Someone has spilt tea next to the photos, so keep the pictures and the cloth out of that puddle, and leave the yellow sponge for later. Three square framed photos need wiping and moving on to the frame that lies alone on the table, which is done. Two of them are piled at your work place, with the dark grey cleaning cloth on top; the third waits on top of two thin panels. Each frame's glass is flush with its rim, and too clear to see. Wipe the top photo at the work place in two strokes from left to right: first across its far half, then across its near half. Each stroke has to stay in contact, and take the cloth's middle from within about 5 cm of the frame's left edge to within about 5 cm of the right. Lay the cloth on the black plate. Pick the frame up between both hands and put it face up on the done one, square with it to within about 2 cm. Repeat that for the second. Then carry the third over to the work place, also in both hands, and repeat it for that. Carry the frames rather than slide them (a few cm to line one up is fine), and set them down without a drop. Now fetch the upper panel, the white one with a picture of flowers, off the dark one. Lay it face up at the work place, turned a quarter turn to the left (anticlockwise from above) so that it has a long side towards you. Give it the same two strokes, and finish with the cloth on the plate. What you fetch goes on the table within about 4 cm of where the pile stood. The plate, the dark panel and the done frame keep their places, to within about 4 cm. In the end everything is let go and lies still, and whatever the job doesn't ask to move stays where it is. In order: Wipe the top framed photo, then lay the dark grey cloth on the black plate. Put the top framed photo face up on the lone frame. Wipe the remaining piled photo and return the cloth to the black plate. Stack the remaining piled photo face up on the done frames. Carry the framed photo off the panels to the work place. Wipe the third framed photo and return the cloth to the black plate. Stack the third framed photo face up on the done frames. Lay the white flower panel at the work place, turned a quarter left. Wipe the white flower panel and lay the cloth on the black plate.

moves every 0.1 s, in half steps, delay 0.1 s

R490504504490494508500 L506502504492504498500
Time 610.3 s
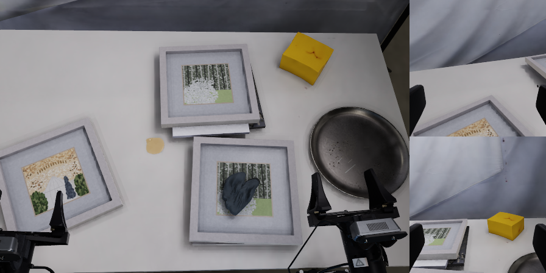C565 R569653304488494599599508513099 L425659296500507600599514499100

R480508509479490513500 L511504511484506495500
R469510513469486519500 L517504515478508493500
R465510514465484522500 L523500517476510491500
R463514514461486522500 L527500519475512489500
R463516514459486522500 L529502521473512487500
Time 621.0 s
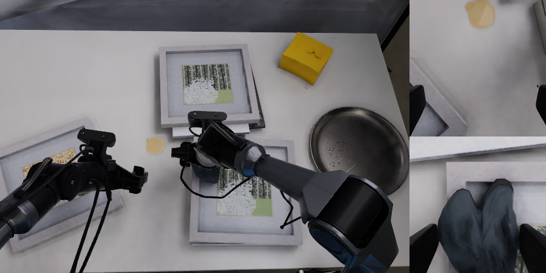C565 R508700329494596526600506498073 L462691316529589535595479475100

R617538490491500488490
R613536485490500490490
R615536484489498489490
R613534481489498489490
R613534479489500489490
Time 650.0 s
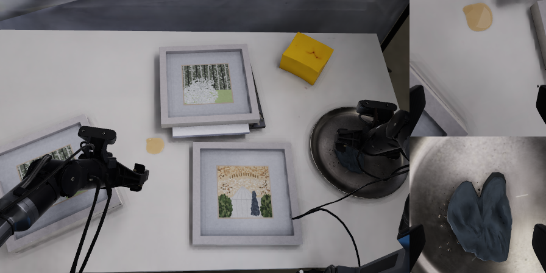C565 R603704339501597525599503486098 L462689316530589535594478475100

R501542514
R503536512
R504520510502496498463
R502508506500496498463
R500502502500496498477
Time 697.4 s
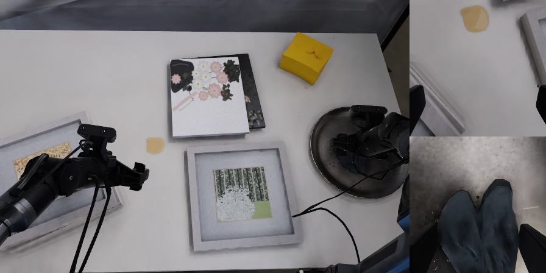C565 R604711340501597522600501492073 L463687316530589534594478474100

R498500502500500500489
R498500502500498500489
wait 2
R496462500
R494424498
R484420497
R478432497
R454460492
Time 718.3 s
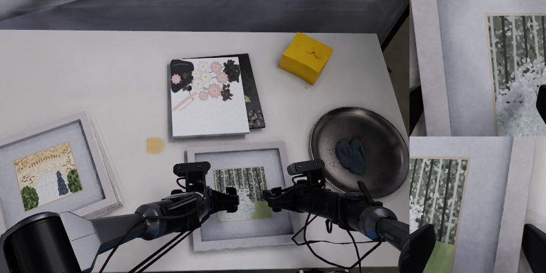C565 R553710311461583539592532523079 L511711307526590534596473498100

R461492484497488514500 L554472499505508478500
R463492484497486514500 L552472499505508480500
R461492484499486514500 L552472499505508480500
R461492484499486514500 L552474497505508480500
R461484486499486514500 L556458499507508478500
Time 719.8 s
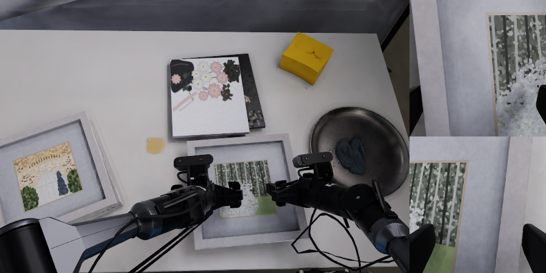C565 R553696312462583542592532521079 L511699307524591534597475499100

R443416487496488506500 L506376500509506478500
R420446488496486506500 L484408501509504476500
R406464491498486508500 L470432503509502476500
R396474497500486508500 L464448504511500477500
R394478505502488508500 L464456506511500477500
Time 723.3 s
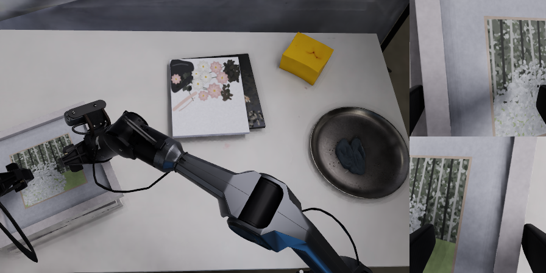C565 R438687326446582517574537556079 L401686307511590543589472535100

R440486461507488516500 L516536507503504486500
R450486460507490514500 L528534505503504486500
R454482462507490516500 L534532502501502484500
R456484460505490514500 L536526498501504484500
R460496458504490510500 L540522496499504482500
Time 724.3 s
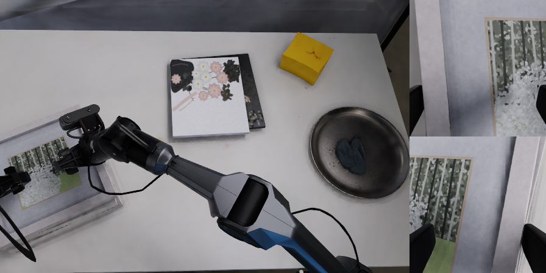C565 R434692326445581518573537558079 L397693308510589544590472535100

R521502513502498498500 L491506480496498494500
R523486515 L491500478496500492500
R523472519 L491490480498500492500
R523444519 L493462482498502494500
R521418517 L495438484
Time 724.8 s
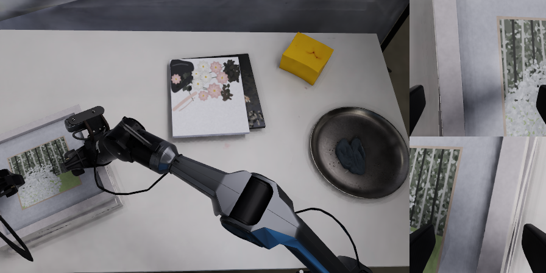C565 R437694327446583516573536558079 L394692306511589544589472536100

R515428513 L501450486
R510446510 L507472488
R506468510 L511492489
R506480508 L508498490
R506480508 L508498492
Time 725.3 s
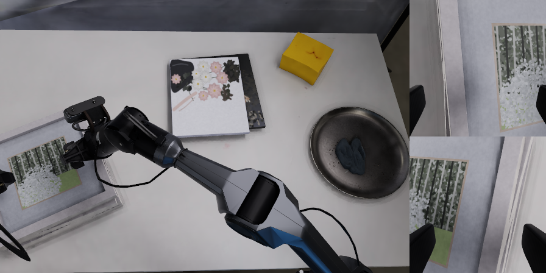C565 R439686327446582516572536559079 L392685305512589543589472535100

R506482510 L506498492
R504482508 L506498494
R502484506 L506500496
R502490504 L504500498
R500496500
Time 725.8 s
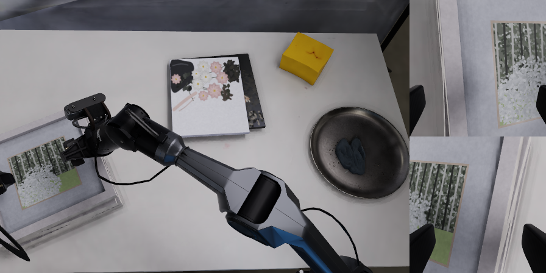C565 R439684328445582517572536559079 L393685304512589543589471535100

hold
hold
hold
R521504513500504498460 L521492513502508498500
R541504524500506498460 L543482526502514500500
R560504537500510498466 L560470539502522500500
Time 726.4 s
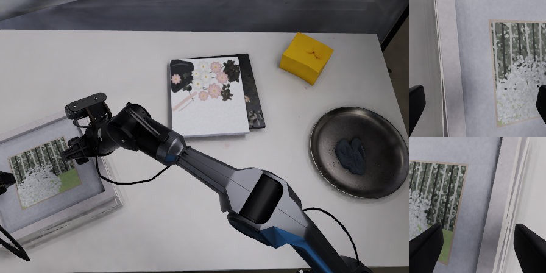C565 R441684329446582517573536558055 L394684305514589543589470534100

R566504545502512498484 L566462547502524500500
R566502545500512500494 L562460547504526502500
R564504541500512500500 L562460545504526504500
R564504539500512500500 L562462545502526504500
R562504539498512500500 L562462545502526504500
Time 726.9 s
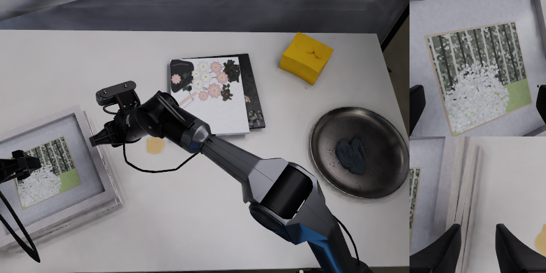C565 R456684337450584522578533553031 L409678314522588542593469517100

R562504539498512502500 L564470547502526504500
R564504539498512502500 L566482549502528502500
R564504539498512502500 L566490549500526502500
R564504539498514500500 L566500551502526502500
R564504539498514500500 L565510555502526504500
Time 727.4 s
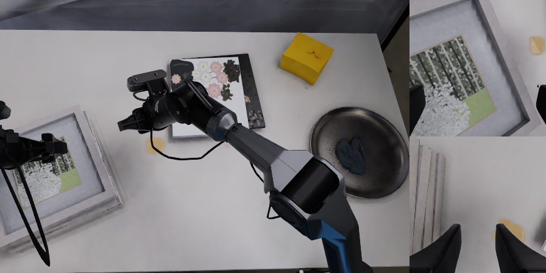C565 R470685346453585525583533546031 L423673322530588537595469498100

R562504537500512500500 L561516555504526504500
R564506537500512500500 L563520559504526504500
R564506537498512500500 L563522561506526504500
R564506537498512502500 L565524559506526504500
R564506539498512502500 L565524559508528502500
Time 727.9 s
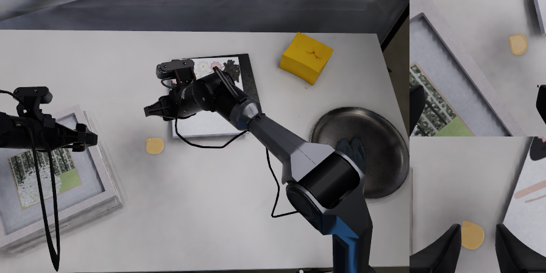C565 R484685354457586528587531538031 L437677331535589530593469481100

R566506539498512500500 L567524561508528502500
R564506537498512500500 L567524559508528502500
R564510535498512500500 L569526559508526502500
R566514533496512500500 L571526560508528502500
R564516533496512500500 L571526560508526502500
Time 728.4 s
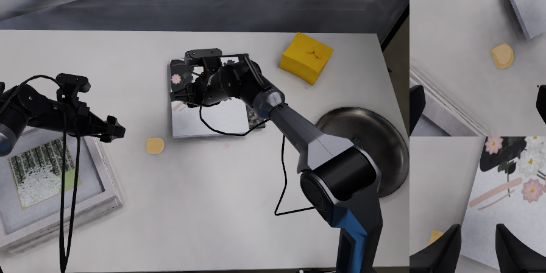C565 R499686363460586532590531531031 L451683340540588524588470463100

R564520533496512500500 L571526560508528502500
R564524533496512498500 L571526558508528500500
R565530531496512498500 L571526556508528500500
R563536531496512498500 L573526554506528500500
R564542533494512498500 L576528552504528502500
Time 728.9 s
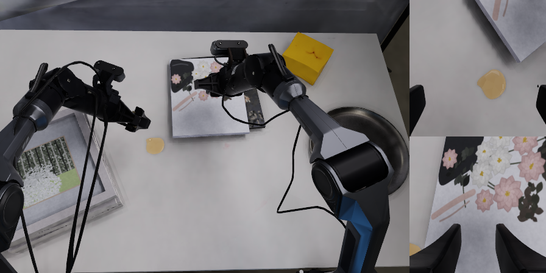C565 R513687371464586535593529523031 L465689351544588520580472447100

R562544535496512500500 L574528548504528502500
R558542535496512500500 L570528541504528502500
R550536533498510500500 L560526537504528502500
R541530528498508500500 L550524533504524502500
R531524524500506502500 L541520528504520502500
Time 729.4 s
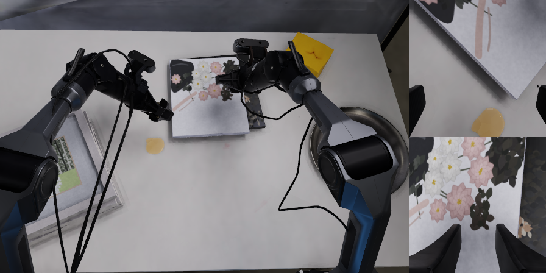C565 R526694377468588535595528515031 L478694361547587513570472434100

R523518521500506502500 L535518522502516504500
R513514517 L523512513502512504500
R511514515 L519510511502512504500
R509514512500504502500 L517510511502510502500
R510516510 L519510513504508502500
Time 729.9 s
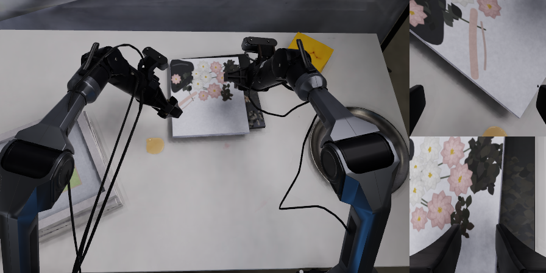C565 R531695380470588536595527513031 L484697364548587510565473429100

R510516510498506502500 L519512511504508502500
R509514512 L519510511504510502500
R509514512 L519510511502510502500
R508514508 L516508509502508502500
R504512504 L510508504502506502500
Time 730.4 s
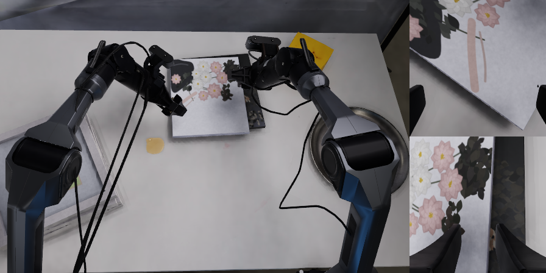C565 R534696382470588537596527512031 L487698366548587508562473426100

R500512502 L506506502502506504500
R498510502 L506504502502504504500
R498510502 L506504502
R498512502 L506504502
R498510502 L504504500
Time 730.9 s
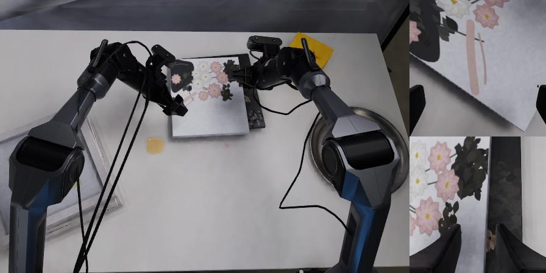C565 R534697382470588536595528511031 L487699367548588508561474425100

R498506502
hold
hold
hold
R498508502 L504508500
R496516502 L506514500
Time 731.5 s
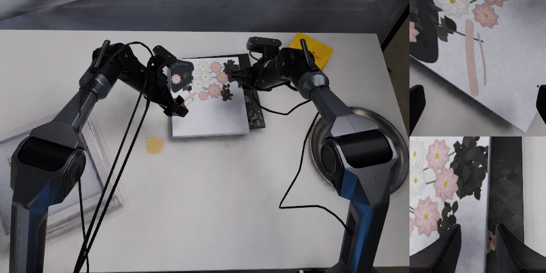C565 R534698382470588536595528510031 L488699367547588507560474425100

R492536500 L508532500
R490554496 L512548501
R488562491 L510556502
R488560491 L508556500
R488540491 L506536500
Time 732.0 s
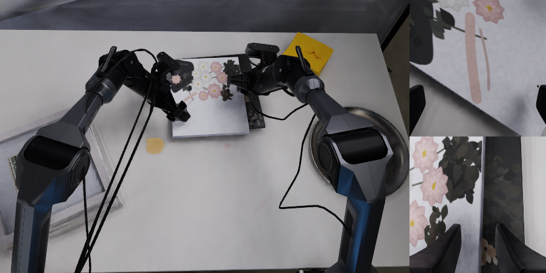C565 R534706383470588537595528509031 L489706366546589507560474424100

R480520491 L504518500
R474510491 L504506500
R469510488 L506502500
R471510489 L508502500
R474508491 L510502500
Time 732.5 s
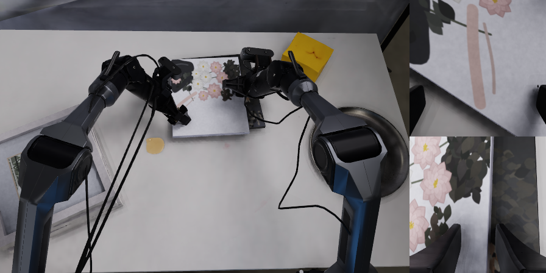C565 R530708383469587537595529510031 L489710366546589507560474424100

R480510491 L514500499502500496500
R479510489 L516500499
R477510487 L518498497500500496500
R477510487498496500500 L518496497
R477510487 L516496497
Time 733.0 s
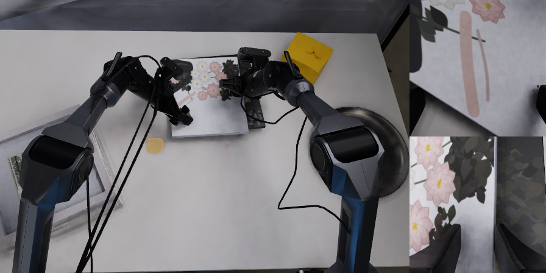C565 R529708383470588538595529508031 L491710366547588507560474424100

R477510487 L516498497
R479510485 L516496497
R479510485 L516496497
R479510487 L516496497
R481508485 L516496497
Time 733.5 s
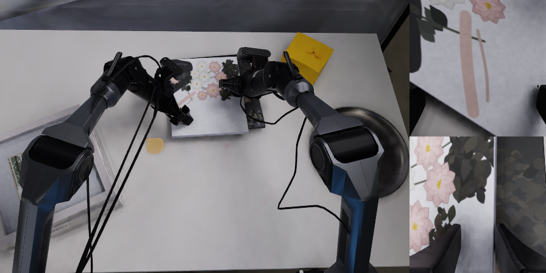C565 R529708383470587538595529509031 L491710366547588507561474425100

R483508485 L514496497
R483508485 L514496497
R483508487 L514496497
R483508487 L512496499
R483508487 L512498499
R483508487 L512496499
R483508487 L510498498
R483508487 L510498498
R483508487 L510498498
R485508487 L510498498
R485508487 L510498498
R485508487 L510498498
R485508487 L510498498
R485508487 L510498498
R471502487496496500523 L510498498
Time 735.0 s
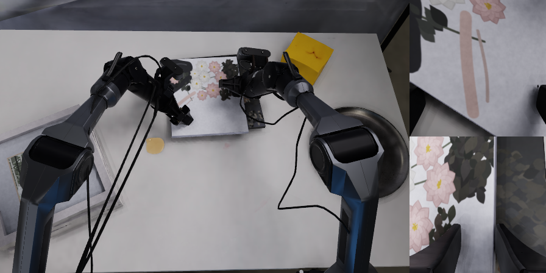C565 R529708383470587539595529509031 L491710366547588507561474425100

R459494484496496500523 L512498497502504496500
R453490484496498502536 L512496497
R453488484494500502525 L512496497
R463492486494500502512 L512498495
R475496487494500502500 L510496494
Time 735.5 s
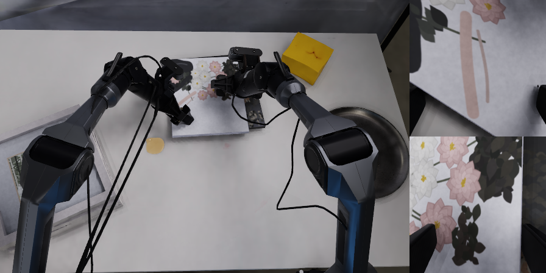C565 R524707383470587539596527511077 L491710366547588507561474425100

R475474487496500504500 L510476494
R475452487496500506500 L512456495
R475446485496498506500 L516448491502502498500
R477440487500494506500 L519444487502500498500
R481440483504484506500 L536446468502492502500
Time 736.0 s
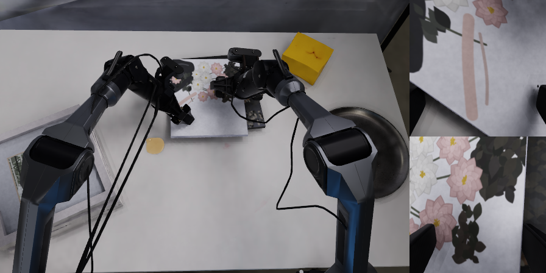C565 R524707380472590534596526510078 L491708366547588506561472426100

R485440477508474508500 L553446447500484506500
R489446475508472510500 L561452441500482506500
R485454469506468510500 L569456441500478504500
R476458461503466512500 L573458443502476502500
R470458452501462512500 L575458446504472500500
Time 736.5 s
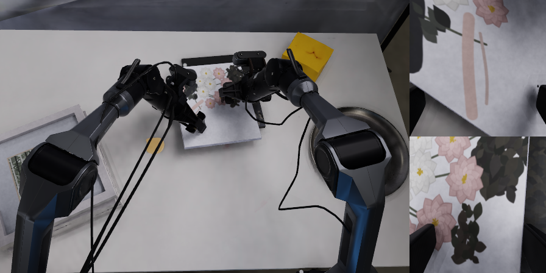C565 R528705375468590528593526525078 L499704355539592506573473437100

R469458444499458514500 L579454448506470498500
R467460438499456514500 L578450454508468496500
R467466428495454514500 L578446464512466495500
R470472418491450512500 L573444474514464491500
R474478409487450511500 L569440485519462489500
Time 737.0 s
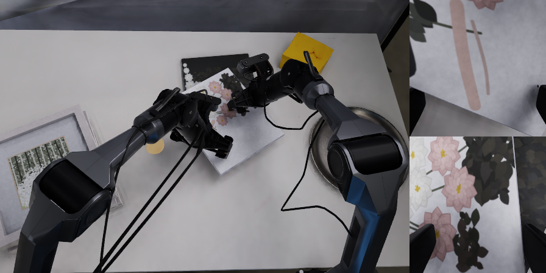C565 R531702370460589524583524550078 L512705335529596502587475458100

R479484403486448509500 L562440497521458489500
R485488399484448509500 L556440509521456487500
R489492395484446507500 L549442516523454487500
R495492394482446507500 L543444522521452487500
R497492392484446505500 L539448526521450489500
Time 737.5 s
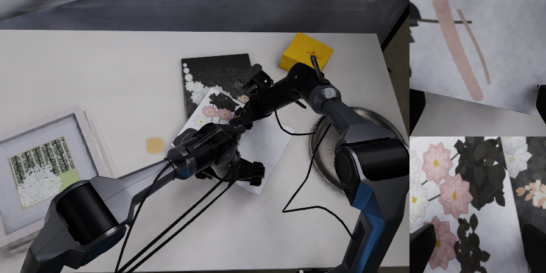C565 R530701358454588510562524575078 L526704316524597503596477483100

R501492392484446505500 L535450530521450489500
R501494392486446505500 L529456531520450491500
R501494390486446505500 L522466533518450493500
R497496390486446503500 L514476535516448497500
R497496390486448503500 L510486537516446499500
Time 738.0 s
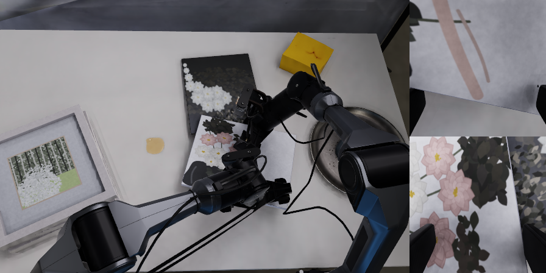C565 R529703344454588494533524591078 L538702302523597510596476513100

R497498390488448501500 L502492538516446503500
R501502390488446501500 L498496542516446505500
R503510396488450499500 L490506548518448507500
R507518402488454499500 L483516553518450507500
R512528426488470499500 L473526571518464507500
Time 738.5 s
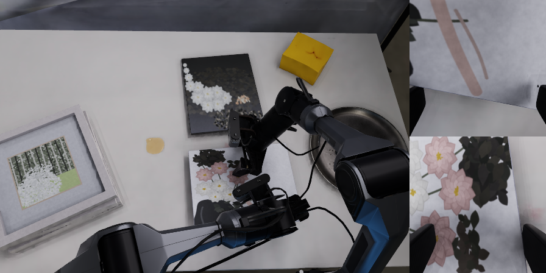C565 R525706328458588479500523597078 L546704291519597515588477541100

R519536449488482499500 L466534586518476509500
R521532477492494500500 L464532588516486509500
R520528507500502500500 L467534566510488506500
R519522527506510500500 L472530531502488506500
R520518545512514499500 L476524509496488506500
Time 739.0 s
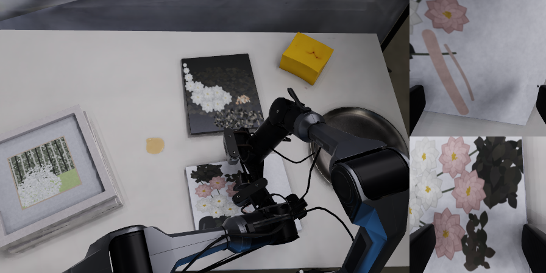C565 R524709321460587473486524596078 L546709293517596521585475546100

R521508553510514498500 L476514497496488508500
R522496551506512498500 L474508495498488508500
R520484541504510498500 L470508509500488508500
R523456531502510498500 L465480528504488510500
R527434519498508498500 L462448540506488510500
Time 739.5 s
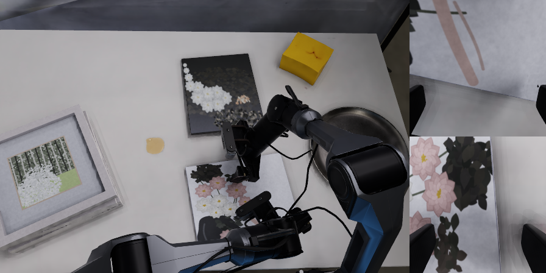C565 R523710328459589480490518598078 L548710285517597516585477547100

R527442515498506498500 L464450546506486508500
R527460515500506498500 L470462549506488504500
R527478513500506498500 L471480551506488504500
R527486513502506498500 L469492551506488506500
R527486515502506500500 L471492551506488506500
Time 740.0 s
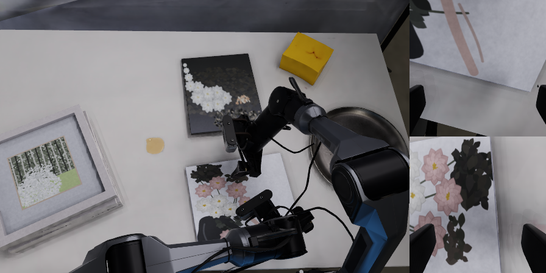C565 R523704328460589478490519598078 L547705284516597516585478548100

R527486515502508500500 L471492551508488506500
R521488513502506500500 L476492545506490504500
R512492509 L482494535506494502500
R506496504 L489496519
L494502506
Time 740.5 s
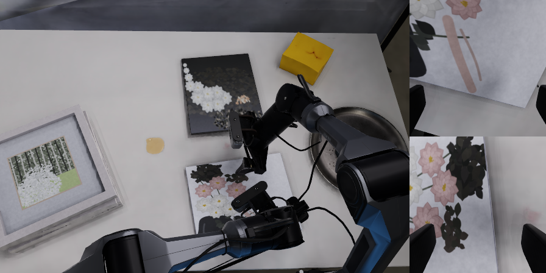C565 R526703330459589480493518598078 L544703290514597519583478551100

L496506498
L496506496
L498504498
hold
hold
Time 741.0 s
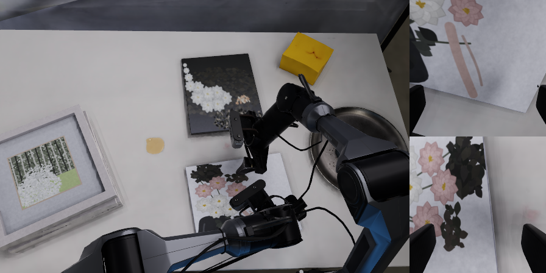C565 R526702330459589480493518598078 L543703291513597519583479551100

hold
R522498503500514498521 L478494507502506500500
R544496504500530496521 L455488516506512500500
R564494505500542494511 L437482523508518500500
R572498508500548492500 L434476531512520499500
R576498508500550492500 L432476533512522499500
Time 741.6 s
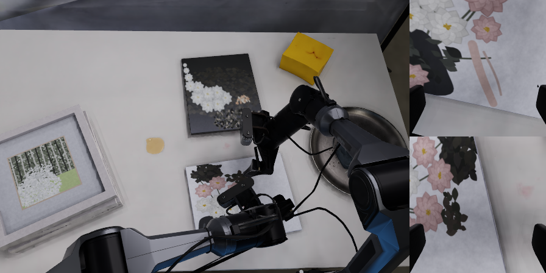C565 R533701330458590487509518598098 L534702292511597520586480546100

R576498508502550492500 L432476533512524499500
R576498508502550492500 L434476533512524499500
R576498508502550492500 L432478533512524499500
R576498510502550492500 L432478531512524499500
R578498510500550490500 L432478531512524499500
